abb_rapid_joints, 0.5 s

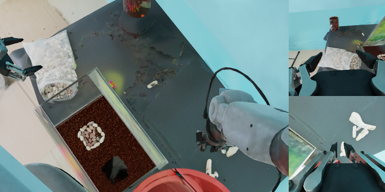R joints 35 66 -125 87 125 -33 8, 403 -219 62, -11 -7 -99, 58 -81 -1, 24. L joints 121 -50 -42 -113 -33 -1 7, 299 335 137, 79 -20 -58, -25 -97 0, 100. Camera 145 -198 1096, 25 20 -95, 63 -78 0
T_ROB_R: MoveAbsJ [34.9,66.5,-124.6,87.2,125.2,-33.5,7.6], vmax, fine, tool0;
T_ROB_R: g_MoveTo 23.9;
T_ROB_L: MoveAbsJ [120.5,-50.3,-42.3,-112.8,-32.7,-0.9,7.5], vmax, fine, tool0;
T_ROB_L: g_MoveTo 100.4;

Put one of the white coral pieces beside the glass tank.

T_ROB_R: MoveAbsJ [37.0,71.1,-131.5,86.2,128.0,-32.9,3.5], vmax, fine, tool0;
T_ROB_R: g_MoveTo 23.6;
